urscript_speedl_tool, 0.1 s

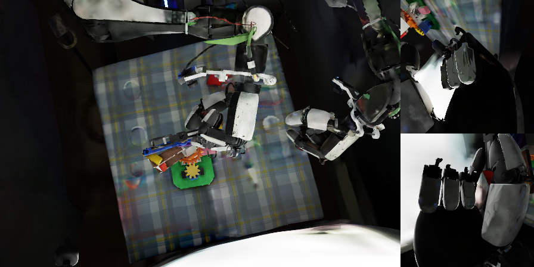R -13 848 172, -49 86 -16, -25 4 97, 11, tips 39 92 69, 40 54 75, 22 77 8, 37 76 -6, 51 75 -20. L 204 958 206, -98 10 -16, 17 86 -49, 23, tips 45 -94 67, 42 -43 69, 27 -70 9, 41 -69 -5, 55 -66 -17. Camera 1104, 0 98 20, 100 0 0

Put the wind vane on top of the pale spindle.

speedl(in_tool([-0.003, 0.002, 0.010, 0.00, 0.00, 0.00]), a=5) # right
rq_move(255) # right
set_thumb([0.000, 0.000, 0.000]) # right
set_index([0.000, 0.000, 0.000]) # right
set_middle([0.000, 0.000, 0.000]) # right
set_ring([0.000, 0.000, 0.000]) # right
set_little([0.000, 0.000, 0.000]) # right
speedl(in_tool([0.000, 0.000, 0.000, 0.00, 0.00, 0.00]), a=5) # left
rq_move(176) # left
set_thumb([0.000, 0.000, 0.000]) # left
set_index([0.000, 0.000, 0.000]) # left
set_middle([0.000, 0.000, 0.000]) # left
set_ring([0.000, 0.000, 0.000]) # left
set_little([0.000, 0.000, 0.000]) # left
